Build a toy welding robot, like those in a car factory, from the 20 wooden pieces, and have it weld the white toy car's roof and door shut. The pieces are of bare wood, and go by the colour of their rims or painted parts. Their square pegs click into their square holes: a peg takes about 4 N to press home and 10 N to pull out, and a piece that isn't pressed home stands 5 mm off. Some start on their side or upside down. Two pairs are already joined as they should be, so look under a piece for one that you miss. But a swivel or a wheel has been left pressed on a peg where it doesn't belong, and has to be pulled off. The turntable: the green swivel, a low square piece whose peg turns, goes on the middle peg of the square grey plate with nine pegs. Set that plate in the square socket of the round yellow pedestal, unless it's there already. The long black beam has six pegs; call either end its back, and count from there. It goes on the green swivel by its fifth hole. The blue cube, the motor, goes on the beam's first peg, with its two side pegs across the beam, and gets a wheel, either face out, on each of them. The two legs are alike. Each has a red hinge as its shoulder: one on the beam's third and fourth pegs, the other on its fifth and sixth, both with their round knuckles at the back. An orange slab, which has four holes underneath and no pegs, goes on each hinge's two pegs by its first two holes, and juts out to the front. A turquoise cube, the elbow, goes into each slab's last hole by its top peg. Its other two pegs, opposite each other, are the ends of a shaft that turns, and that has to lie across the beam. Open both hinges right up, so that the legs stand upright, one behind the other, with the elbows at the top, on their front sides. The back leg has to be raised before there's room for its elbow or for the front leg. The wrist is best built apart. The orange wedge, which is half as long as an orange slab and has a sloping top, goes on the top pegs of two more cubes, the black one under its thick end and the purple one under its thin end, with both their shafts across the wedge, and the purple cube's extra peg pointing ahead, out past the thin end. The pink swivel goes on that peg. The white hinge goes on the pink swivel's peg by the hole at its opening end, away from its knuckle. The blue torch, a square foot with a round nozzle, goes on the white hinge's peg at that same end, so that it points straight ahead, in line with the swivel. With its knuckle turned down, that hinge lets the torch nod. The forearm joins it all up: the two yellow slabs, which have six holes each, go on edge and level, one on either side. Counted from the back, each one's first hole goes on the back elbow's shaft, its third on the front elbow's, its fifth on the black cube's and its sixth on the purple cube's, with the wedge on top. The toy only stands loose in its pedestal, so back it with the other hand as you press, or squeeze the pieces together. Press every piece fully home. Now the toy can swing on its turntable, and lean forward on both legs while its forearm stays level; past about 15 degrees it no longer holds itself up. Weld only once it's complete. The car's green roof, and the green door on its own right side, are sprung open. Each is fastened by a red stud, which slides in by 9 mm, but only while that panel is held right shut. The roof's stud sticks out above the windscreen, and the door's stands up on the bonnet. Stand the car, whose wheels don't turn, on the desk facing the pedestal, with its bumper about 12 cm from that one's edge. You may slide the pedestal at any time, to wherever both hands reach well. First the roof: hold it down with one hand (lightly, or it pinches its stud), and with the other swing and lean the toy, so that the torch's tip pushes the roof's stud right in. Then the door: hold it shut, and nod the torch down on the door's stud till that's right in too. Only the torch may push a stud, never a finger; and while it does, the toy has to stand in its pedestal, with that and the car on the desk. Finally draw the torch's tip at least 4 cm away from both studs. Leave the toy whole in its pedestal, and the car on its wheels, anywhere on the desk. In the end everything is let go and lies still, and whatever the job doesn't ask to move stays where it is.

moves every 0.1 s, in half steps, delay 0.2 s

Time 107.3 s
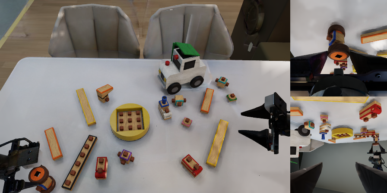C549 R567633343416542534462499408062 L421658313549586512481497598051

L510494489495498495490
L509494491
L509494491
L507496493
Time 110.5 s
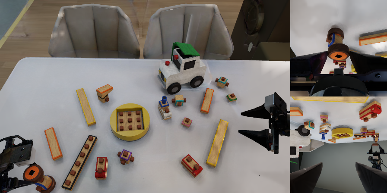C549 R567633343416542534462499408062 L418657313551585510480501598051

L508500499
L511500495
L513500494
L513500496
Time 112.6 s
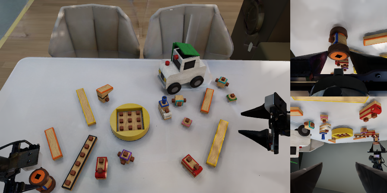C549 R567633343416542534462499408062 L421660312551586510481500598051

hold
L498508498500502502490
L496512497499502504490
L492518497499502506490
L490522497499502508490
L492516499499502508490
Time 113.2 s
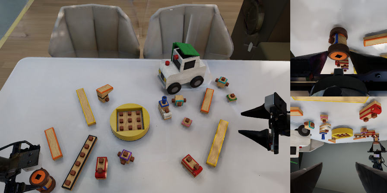C549 R567633343416542534462499408062 L421661312551586510481500598051

L492512499499502508490
L492512497499502508490
L492512497499502508490
L498502500500502502490
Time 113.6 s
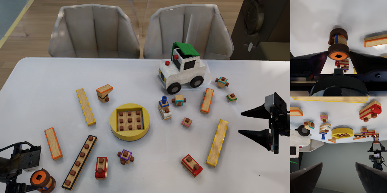C549 R567633343416542534462499408062 L421662312550586510481500598051

L504492501500502498490
L502482500
L502470500
L502478500
L502490498
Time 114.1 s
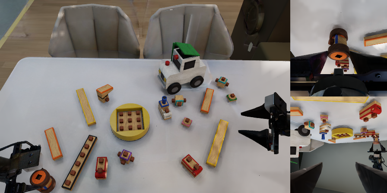C549 R567633343416542534462499408062 L422660312550586510481499598051

L502496498
hold
hold
hold
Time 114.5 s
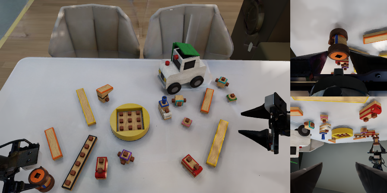C549 R567633343416542534462499408062 L422658312550586510481499598051

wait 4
L500508500
L500518500
L500516502500498500521
L497508504500498500521
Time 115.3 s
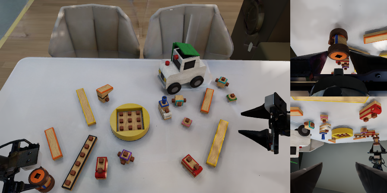C549 R567633343416542534462499408062 L422659312551586509482500598051

L497502504500500500518
hold
hold
hold
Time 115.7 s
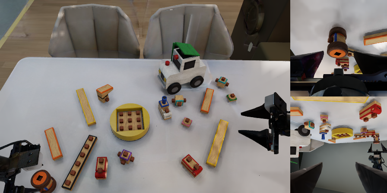C549 R567633343416542534462499408062 L422660312551586510482500598071

hold
L492486499
L484472496
L485474494502492500500
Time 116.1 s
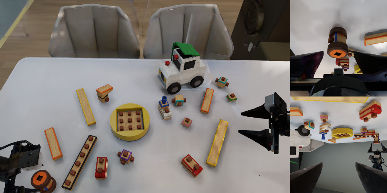C549 R567633343416542534462499408062 L422660312551586509482500598072

L487482492504484499500
L491490489507472495500
L491494489511462491500
L491498489512458489500
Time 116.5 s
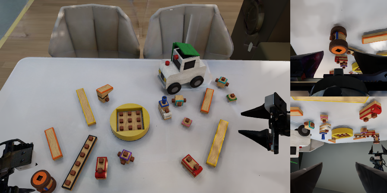C549 R567633343416542534462499408062 L419656311551585514475499597072

L491498491513458490500
L491500493513460490495
L491500493515460490495
L491502491515460490493
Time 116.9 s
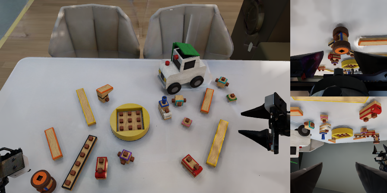C549 R567633343416542534462499408062 L419656307551580532451496587071

L491502491516460488500
L491504491518460486494
L493506489518460486500
L493506489518462486495
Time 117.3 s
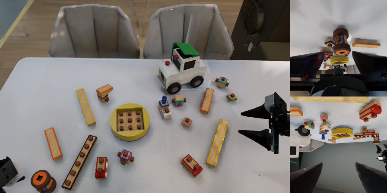C549 R567633343416542534462499408062 L418656305547574548433495574064

L491506491520464487500
L493508491520464487500
L493510491522464485500
L494508499520470489500
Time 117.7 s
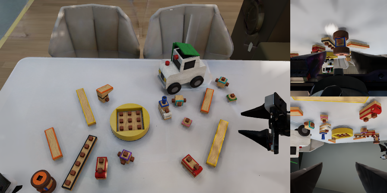C549 R567633343416542534462499408062 L418659301539562568414497551058

L495506505517476490500
L496504512513488496500
L498502514506494501500
L500502516
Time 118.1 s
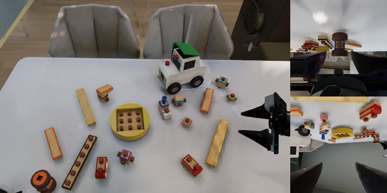C549 R567633343416542534462499408062 L419661301531552580406501535058

L502504514
L500504512
L499502508
L497502504
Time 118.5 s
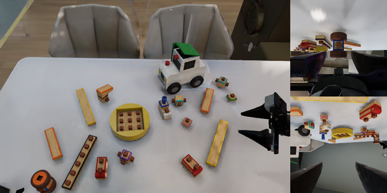C549 R567633343416542534462499408062 L419662303530550581406501534058

hold
hold
hold
hold
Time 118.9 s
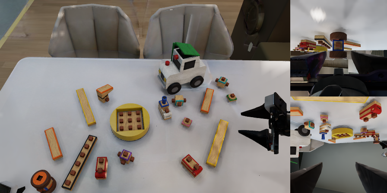C549 R567633343416542534462499408062 L419663304529550581406501533058

hold
hold
hold
L507506507502496500500
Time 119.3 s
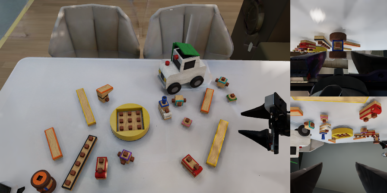C549 R567633343416542534462499408062 L419663304529551581406500533058

L514512516502490500500
L506508515502492502500
L495504520503494504500
L498508518
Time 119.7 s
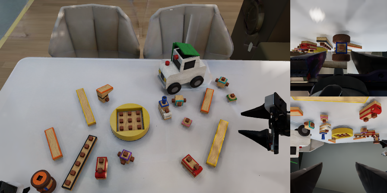C549 R567633343416542534462499408062 L422664305528551581405502532058

L502508518
L500506516
L500506514
L500506514
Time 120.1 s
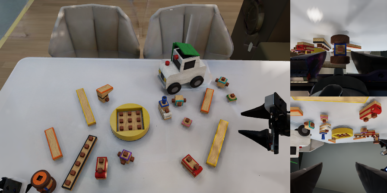C549 R567633343416542534462499408062 L422666308526550583405500530058

L500506514
L501504510
L499502506500498500460
L498500502500498500460
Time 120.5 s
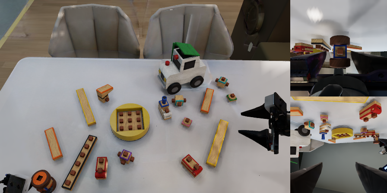C549 R567633343416542534462499408062 L423667311526550583404500530058

L498500502500500500460
L498500502500500500469
L500500500500500500469
L500500500500500500469
